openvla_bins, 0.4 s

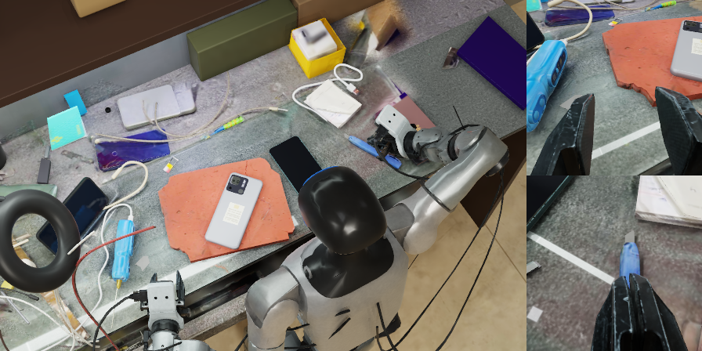R 233 -75 1605, -66 -7 75, 54 -74 40, 0. L -185 195 1422, -6 -73 68, 100 -5 3, 36. Camera 1431, 0 -47 -88

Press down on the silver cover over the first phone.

113 132 120 149 114 113 0 131 121 132 121 117 151 0
